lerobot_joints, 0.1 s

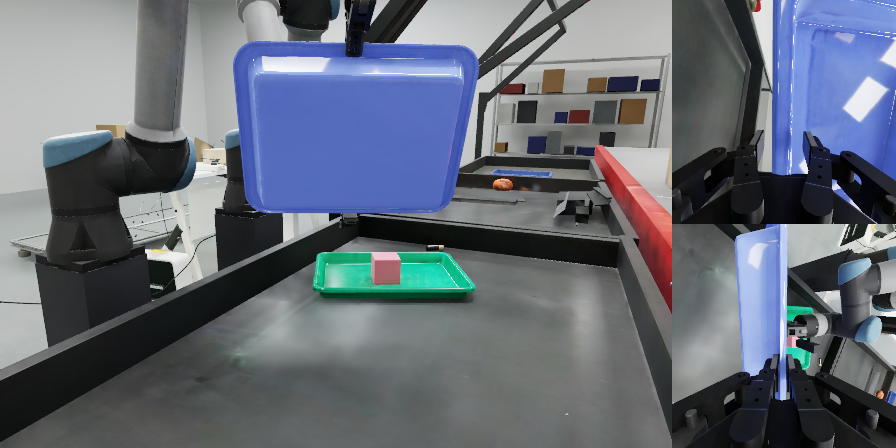R joints -202 -69 62 -53 -70 123, 555 -238 467, -31 49 -81, -40 71 58, 7. L joints -223 -67 120 -50 -253 91, 503 -135 234, 50 -87 -6, 4 -5 100, 40. Camera 810 -800 370, -44 87 -23, 89 45 0
{"right_j1.pos": -201.9, "right_j2.pos": -69.1, "right_j3.pos": 62.2, "right_j4.pos": -52.9, "right_j5.pos": -70.2, "right_j6.pos": 122.7, "right_grip.pos": 8, "left_j1.pos": -222.9, "left_j2.pos": -66.8, "left_j3.pos": 120.2, "left_j4.pos": -50.0, "left_j5.pos": -253.0, "left_j6.pos": 90.7, "left_grip.pos": 47}

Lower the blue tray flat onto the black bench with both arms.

{"right_j1.pos": -201.9, "right_j2.pos": -69.1, "right_j3.pos": 62.2, "right_j4.pos": -52.9, "right_j5.pos": -70.2, "right_j6.pos": 122.7, "right_grip.pos": 0, "left_j1.pos": -223.1, "left_j2.pos": -66.5, "left_j3.pos": 119.8, "left_j4.pos": -49.7, "left_j5.pos": -253.3, "left_j6.pos": 90.7, "left_grip.pos": 48}
